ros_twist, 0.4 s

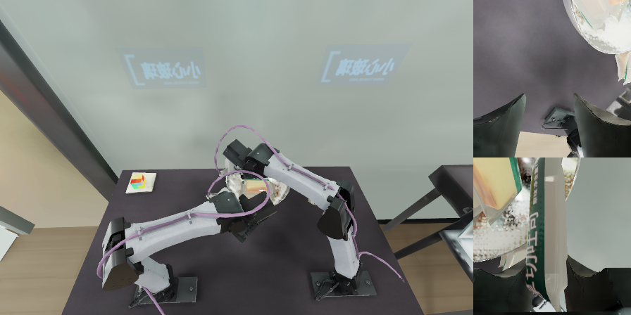R 373 -57 229, 63 -18 -76, 77 0 64, 29. L 154 10 193, 46 -12 -88, 59 -70 40, 61. Camera -127 66 863, 66 -2 -75, -3 -100 0

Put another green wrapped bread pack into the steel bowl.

right_twist: {linear: {x: 0.012, y: 0.003, z: -0.069}, angular: {x: 0.01, y: 0.00, z: 0.00}}
right_gripper: {position: 0.027}
left_twist: {linear: {x: 0.000, y: 0.000, z: 0.000}, angular: {x: 0.00, y: 0.00, z: 0.00}}
left_gripper: {position: 0.063}
